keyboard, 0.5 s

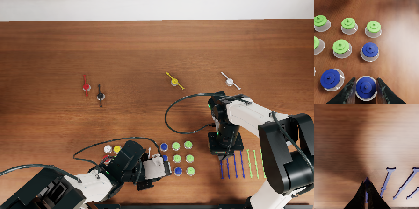R 205 881 176, 1 93 -37, 100 -1 1, 3. L 10 879 127, 74 66 11, 16 -1 -99, 24. Camera 897, -1 92 38, 100 1 0

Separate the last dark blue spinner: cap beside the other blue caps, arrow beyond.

R> z22 L> z11
